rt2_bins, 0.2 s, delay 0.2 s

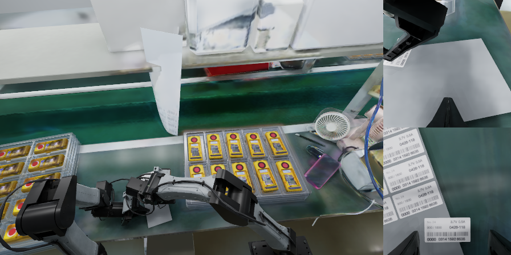R 244 98 34, 41 -4 -91, -11 -99 0, 58. L 191 176 14, 2 -89 -45, -100 -4 3, 0. Camera -104 -10 847, 65 -4 -76, -9 -100 -3

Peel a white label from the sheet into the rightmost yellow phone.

0 128 128 125 128 128 128 102 128 128 128 128 128 128 255
